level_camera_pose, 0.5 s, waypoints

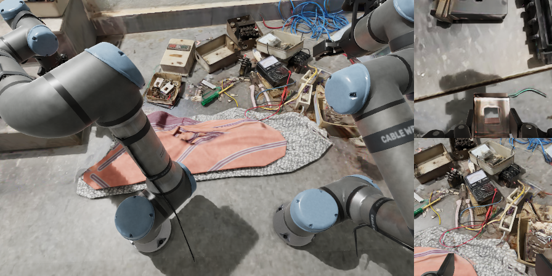R 345 501 549, -1 85 52, 100 0 2, 87. L -568 728 673, 0 100 -1, 13 1 99, 42. Camera 942, -2 87 50, 100 2 0
R586625387499585552600500502087 L358682418500600499513501599042

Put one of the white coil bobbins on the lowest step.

L338691403500600500517500599002
